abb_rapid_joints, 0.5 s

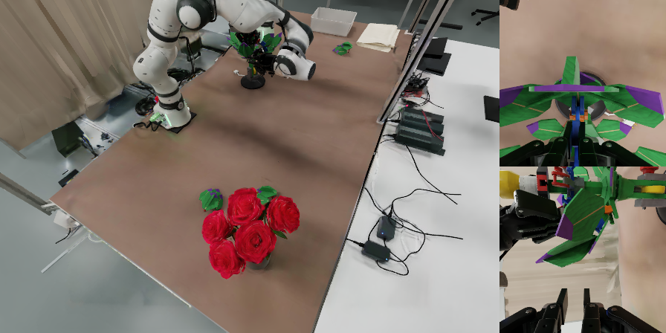R joints 14 32 11 -100 38 64 -56, 282 -193 264, -97 19 -18, 17 -3 -98, 23. L joints -40 29 -42 -89 20 101 -8, 199 -73 250, -3 14 -99, -97 -23 0, 9. Camera 859 -1159 866, -32 51 -80, 86 50 -3
T_ROB_R: MoveAbsJ [14.2,32.1,11.4,-99.9,38.3,63.6,-56.3], vmax, fine, tool0;
T_ROB_R: g_MoveTo 22.7;
T_ROB_L: MoveAbsJ [-40.2,29.1,-41.8,-89.0,20.2,101.4,-7.9], vmax, fine, tool0;
T_ROB_L: g_MoveTo 9.1;

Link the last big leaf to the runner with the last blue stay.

T_ROB_R: g_MoveTo 22.8;
T_ROB_L: MoveAbsJ [-37.6,25.9,-43.0,-94.2,19.2,106.5,-7.6], vmax, fine, tool0;
T_ROB_L: g_MoveTo 0.0;
